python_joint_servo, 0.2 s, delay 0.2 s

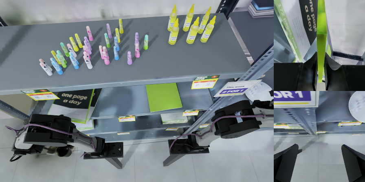R joints -92 93 88 -87 -56 -95, 109 -512 223, 83 -1 -56, 1 -100 3, 87. L joints 90 103 57 -63 73 31, 159 447 117, 95 -11 -29, 26 -22 94, 11. Camera -171 49 931, 50 -1 -87, -5 -100 -1
right.servo_j([-1.610, 1.623, 1.528, -1.520, -0.972, -1.658])
right.gripper.move(0.087)
left.servo_j([1.564, 1.805, 0.992, -1.093, 1.266, 0.543])
left.gripper.move(0.011)

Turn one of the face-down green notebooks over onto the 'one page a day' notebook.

left.servo_j([1.571, 1.941, 1.094, -1.257, 1.363, 0.566])
left.gripper.move(0.000)
